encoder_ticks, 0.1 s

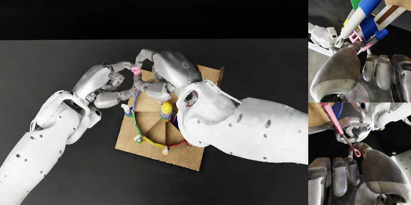R joints 108 -24 -32 98 -44 -38 -20, 487 78 268, 11 70 -71, -98 18 3, 11, tips -44 -85 192, -42 -103 193, -26 -77 96, -8 -80 90, 10 -86 79. L joints 42 -43 36 79 -74 -5 23, 486 75 194, 5 -96 -28, 100 6 -1, 11, tips -43 86 189, -43 107 191, -25 79 99, -6 81 93, 14 87 84. Camera 260 33 1030, 20 0 -98, 2 -100 0
3281,1773,1682,3165,1546,1610,1822,11,-44,-85,192,-42,-103,193,-26,-77,96,-8,-80,90,10,-86,79,2523,1558,2462,2946,1209,1993,2311,11,-43,86,189,-43,107,191,-25,79,99,-6,81,93,14,87,84

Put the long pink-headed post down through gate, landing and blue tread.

3282,1778,1675,3163,1550,1608,1826,0,-44,-85,192,-42,-103,193,-26,-77,96,-8,-80,90,10,-86,79,2523,1558,2462,2946,1209,1993,2311,0,-43,86,189,-43,107,191,-25,79,99,-6,81,93,14,87,84
